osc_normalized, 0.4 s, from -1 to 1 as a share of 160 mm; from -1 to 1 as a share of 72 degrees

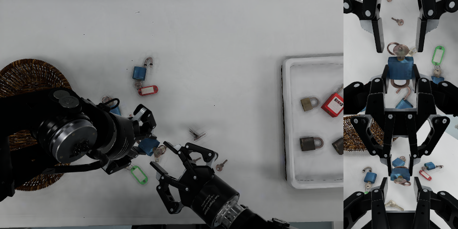R 296 36 126, 56 69 -46, 82 -56 15, 46. L 321 71 116, -6 -34 -94, -81 56 -15, 35. Camera 311 5 703, 12 2 -99, 1 -100 -2

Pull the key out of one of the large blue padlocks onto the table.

[0.018, 0.017, -0.014, 0.000, 0.000, 0.000, 1.00, 0.004, -0.003, 0.000, 0.002, -0.002, -0.001, 1.00]
